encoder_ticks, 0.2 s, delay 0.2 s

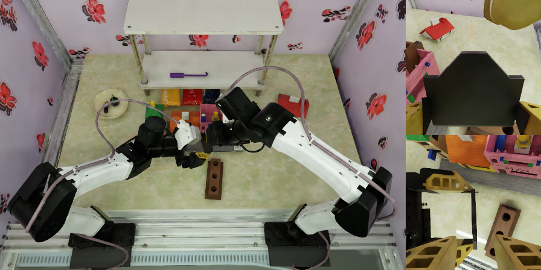R joints 47 79 79 -58 -3 38, 230 -50 238, 32 41 -85, 24 -91 -35, 30. L joints -41 79 36 19 33 14, 238 -11 171, 24 -90 -36, -97 -26 0, 69. Camera -166 -4 952, 49 -1 -87, -1 -100 0
2579,2950,2947,1389,2016,2476,30,1583,2947,2454,2266,2428,2204,69

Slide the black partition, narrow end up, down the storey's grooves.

2580,2973,2911,1446,2013,2475,30,1583,2947,2455,2263,2428,2204,28
